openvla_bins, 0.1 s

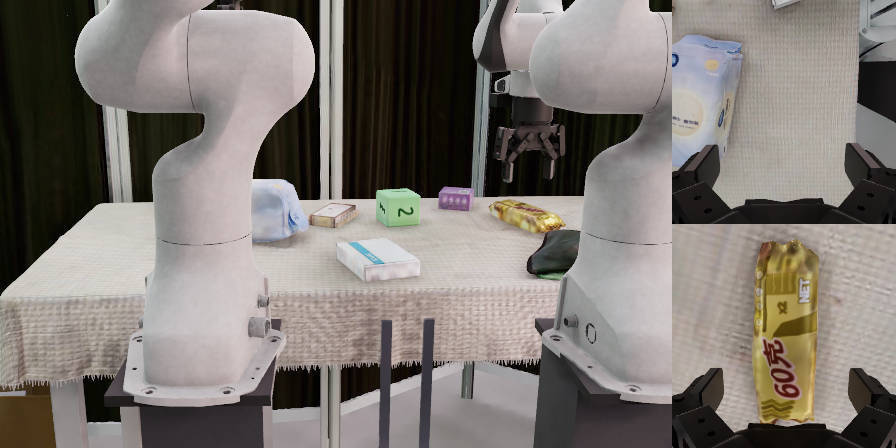R 371 -91 1404, 0 97 25, 93 -9 35, 85. L -158 -236 1127, 2 96 27, 3 27 -96, 85. Camera 375, 0 -97 -26

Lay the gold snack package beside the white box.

128 137 130 127 127 128 254 128 128 128 128 128 128 255
